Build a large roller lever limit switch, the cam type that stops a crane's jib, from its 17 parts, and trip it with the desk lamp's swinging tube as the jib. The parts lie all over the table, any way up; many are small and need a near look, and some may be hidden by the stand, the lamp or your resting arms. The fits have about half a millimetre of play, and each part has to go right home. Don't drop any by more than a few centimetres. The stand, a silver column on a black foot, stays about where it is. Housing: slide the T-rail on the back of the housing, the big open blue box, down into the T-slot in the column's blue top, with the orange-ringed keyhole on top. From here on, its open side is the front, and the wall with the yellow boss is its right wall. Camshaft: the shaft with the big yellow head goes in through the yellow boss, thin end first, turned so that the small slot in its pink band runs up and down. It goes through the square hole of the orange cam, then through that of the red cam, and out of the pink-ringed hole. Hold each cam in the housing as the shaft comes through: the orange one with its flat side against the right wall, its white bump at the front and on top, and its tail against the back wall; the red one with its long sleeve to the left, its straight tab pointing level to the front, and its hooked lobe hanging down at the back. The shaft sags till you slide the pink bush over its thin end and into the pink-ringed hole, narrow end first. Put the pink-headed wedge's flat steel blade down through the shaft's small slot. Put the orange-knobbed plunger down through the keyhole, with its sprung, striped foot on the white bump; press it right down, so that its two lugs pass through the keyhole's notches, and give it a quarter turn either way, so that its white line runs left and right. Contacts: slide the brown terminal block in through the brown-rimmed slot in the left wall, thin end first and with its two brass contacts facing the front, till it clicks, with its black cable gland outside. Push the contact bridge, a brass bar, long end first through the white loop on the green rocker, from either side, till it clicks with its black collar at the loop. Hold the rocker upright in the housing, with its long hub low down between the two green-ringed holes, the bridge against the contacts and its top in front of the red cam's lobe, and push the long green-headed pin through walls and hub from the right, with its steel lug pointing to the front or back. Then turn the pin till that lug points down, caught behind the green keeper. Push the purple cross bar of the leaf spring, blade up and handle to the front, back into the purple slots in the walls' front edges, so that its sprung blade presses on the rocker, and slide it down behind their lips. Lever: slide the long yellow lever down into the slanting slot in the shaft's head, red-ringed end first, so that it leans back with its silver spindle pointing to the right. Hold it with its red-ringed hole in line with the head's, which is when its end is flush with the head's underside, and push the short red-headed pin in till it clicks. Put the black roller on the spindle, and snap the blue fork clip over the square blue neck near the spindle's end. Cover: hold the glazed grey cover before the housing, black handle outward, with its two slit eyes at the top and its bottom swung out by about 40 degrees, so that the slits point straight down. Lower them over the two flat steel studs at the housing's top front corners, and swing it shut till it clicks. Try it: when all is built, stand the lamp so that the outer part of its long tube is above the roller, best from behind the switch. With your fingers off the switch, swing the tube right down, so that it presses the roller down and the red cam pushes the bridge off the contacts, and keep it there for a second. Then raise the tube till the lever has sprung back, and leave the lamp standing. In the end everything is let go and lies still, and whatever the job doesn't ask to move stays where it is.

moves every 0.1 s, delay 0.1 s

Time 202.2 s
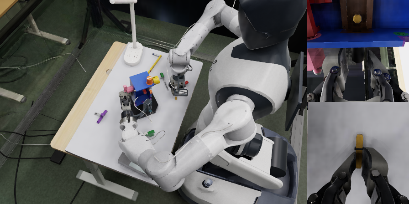C557 R533810460499597476400500502009e584728532 L467768436486500599501600500031e512720322

R500500500500500500512
hold
hold
hold
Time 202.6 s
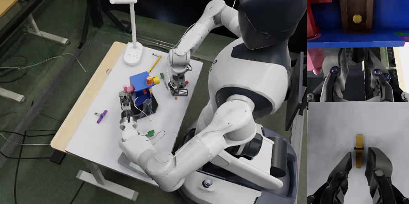C557 R533810460499597476400500502022e584727532 L467768436486500599501600500031e512720321

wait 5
R500493502 L501500493
R500487504 L502500486
R498482505 L502501481
R497481505 L503501481
R503475497500501499516 L494501481501497496500
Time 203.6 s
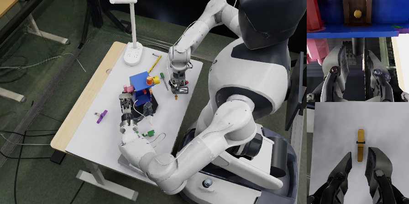C557 R534805461500597476400501502022e584725533 L468768431486500599500600501031e514719319

R508469489500502497516 L485501480503493492500
R509466484499501497510 L480502480503492491500e509506491
R504479490 L487502487501495494500e507506493
R500478490500502499500 L488498488502495494500
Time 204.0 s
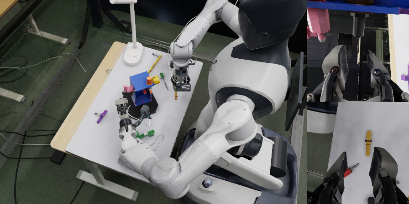C557 R537795457504597475400506504037e583721533 L463769424478498598510599504031e516720315

R501471487501504496500 L487496487503493492500
R499464484500504496500 L486496484502492490500
R494466483501506496500e479470491 L487495484502493490500
R489468482501508496500e475466487 L488494484502493490500
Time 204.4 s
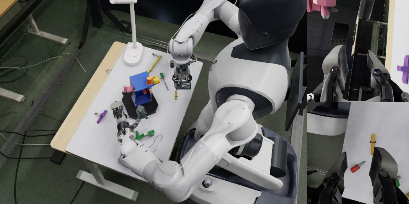C557 R539784451510596474401513511037e578716531 L457767419469499595522597509031e518719312

R486469483502509496500 L489494484502493490500
R490481491502506498500 L494496490501496494500
R489484486502506499500 L494495489501496494500
R490481478502509498500e481472482 L493493486502495491500
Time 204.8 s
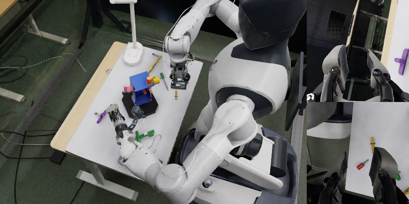C557 R536774445513596475404518522037e570706526 L454766414462501592533594513031e520717309

R487476471502510499500e478465477 L491491482502493490500
R490485486502506500500 L495494489501496494500
R492488483502507501500 L496493489501496494500
R492487474502510501500e486479479 L494491485501495491500
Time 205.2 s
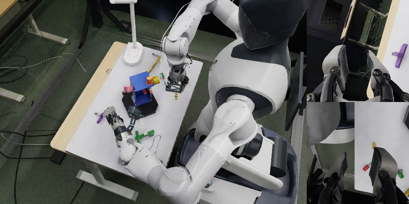C557 R532767437512596476408520534037e563697519 L451764409456504590543589517031e523714305

R492483466502511502500e484474473 L492488481501494490500
R493490482502507502500 L495491488501497494500
R494496479501506504500 L497490487501497493500
R492499470500510506500 L497488483501496489500
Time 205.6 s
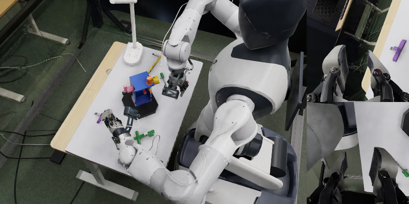C557 R530763426507597477413517546037e558691511 L449761403451508587552583521031e526710302

R494499466500510507500 L496485480501495490500
R489505470500511507500 L498480478500495488500
R484511471500513507500 L501477475499495485500
R488510480500509504500 L500479481500497491500
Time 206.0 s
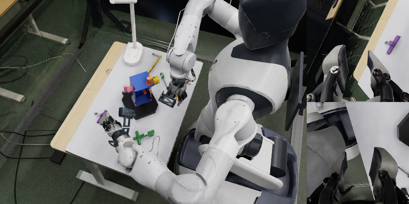C557 R525764414493597477421509561037e553690503 L449756395448518584566571525031e532704297

R486512484500510503500 L504478489498499491500
R476515484499516504500 L509476492495500486500
R484512489500511502500 L505476495497499492500
R484514489500510502500 L501486499
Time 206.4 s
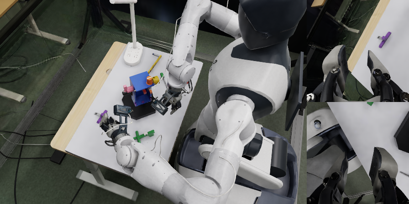C557 R518770407484596479433505574037e548694495 L451746390450530581576560524031e538698293

R478517486500514504500 L501498500
R484515489500511503500
R484516490499510502500
R477520489499513503500
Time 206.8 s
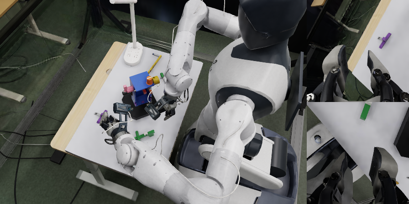C557 R511775403477595481445503583037e545698489 L451746390450531581577560524031e539697292

R480520490500511502500
R481522491500510502500
R477524491500511503500
R479526492500510502500
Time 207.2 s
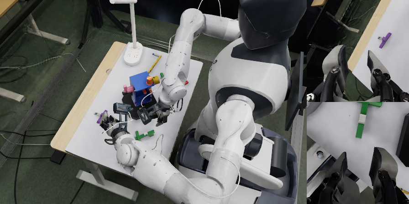C557 R502783400470594485459501591037e543705483 L451746390450531581576560524031e539697292

R488516495500506501500
R490513496500505500500
R488513496500505501500
R488514497500505501500
